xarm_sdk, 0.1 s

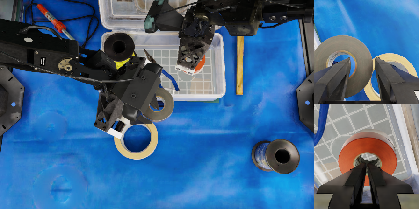R 126 -81 59, -1 -1 -100, 93 -37 -1, 0. L -51 23 171, -29 -59 -75, -90 43 1, 23. Camera -140 11 678, 21 0 -98, 1 -100 0
right.set_servo_cartesian([125.5, -81.0, 59.3, -179.4, 0.7, 68.6])
right.set_gripper_position(0)
left.set_servo_cartesian([-50.7, 22.8, 171.4, 179.5, -41.4, -115.3])
left.set_gripper_position(309)

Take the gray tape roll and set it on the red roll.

right.set_servo_cartesian([101.3, -77.3, 111.7, -174.0, -6.6, 58.8])
right.set_gripper_position(499)
left.set_servo_cartesian([-50.7, 22.8, 171.3, 179.4, -41.4, -115.3])
left.set_gripper_position(0)
